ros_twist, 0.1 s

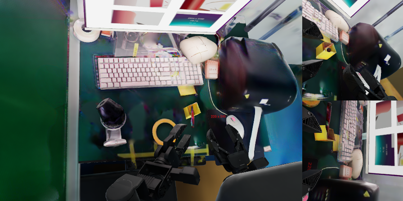R 269 -270 82, 93 20 -31, 21 -98 0, 74. L 258 -127 91, 68 -66 -32, -70 -45 -56, 45. Camera 152 200 872, 26 -25 -93, -6 -97 24

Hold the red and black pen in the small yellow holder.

right_twist: {linear: {x: 0.000, y: 0.000, z: 0.000}, angular: {x: 0.00, y: 0.00, z: 0.00}}
right_gripper: {position: 0.074}
left_twist: {linear: {x: 0.047, y: -0.055, z: -0.023}, angular: {x: 0.00, y: 0.00, z: 0.00}}
left_gripper: {position: 0.045}
